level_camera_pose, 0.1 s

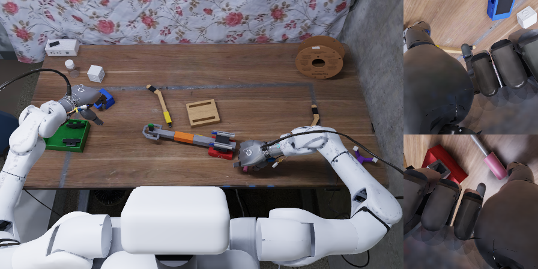R 173 1216 556, 4 97 26, 96 3 -27, 41, tips -57 -138 236, -55 -190 236, -23 -145 131, -4 -146 130, 13 -153 123. L -361 1027 666, 1 100 1, -1 -1 100, 55, tips -66 141 220, -66 206 219, -29 158 121, -10 158 117, 5 162 110. Camera 1252, 0 87 50, 100 0 0
R543804389504597526596503473041t500500500i500500500m500500500r500500500l500500500 L410757417501600501499499600055t500500500i500500500m500500500r500500500l500500500

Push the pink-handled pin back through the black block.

R543806390504597526596503473027t502496499i502505499 L410757417501600501499499600057
